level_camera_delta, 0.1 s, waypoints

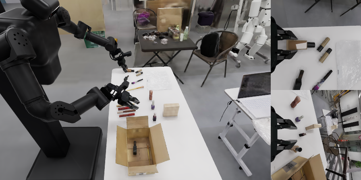R 9 718 706, 84 54 -8, -17 12 -98, 37. L -90 844 1310, 42 91 -4, -10 0 -100, 33. Camera 860, 0 64 77, 100 0 0

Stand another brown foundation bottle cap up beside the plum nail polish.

R501473553516482514502 L501468494500500498467
